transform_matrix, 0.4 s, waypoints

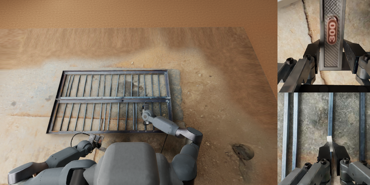R 484 -87 95, 36 4 -93, 9 -100 -1, 7. L 202 329 107, 18 -7 -98, -32 -95 0, 34. Camera 57 -26 1459, 43 0 -90, -1 -100 0
right matrix: 0.927 0.085 0.365 0.484 0.076 -0.996 0.041 -0.087 0.367 -0.010 -0.930 0.095; gripper: 0.007
left matrix: 0.928 -0.324 0.184 0.202 -0.317 -0.946 -0.068 0.329 0.196 0.004 -0.981 0.107; gripper: 0.034

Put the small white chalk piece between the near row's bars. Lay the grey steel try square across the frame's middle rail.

right matrix: 0.929 0.093 0.358 0.519 0.087 -0.996 0.033 -0.117 0.360 0.000 -0.933 0.055; gripper: 0.000
left matrix: 0.922 -0.274 0.272 0.262 -0.262 -0.962 -0.079 0.308 0.283 0.001 -0.959 0.107; gripper: 0.000
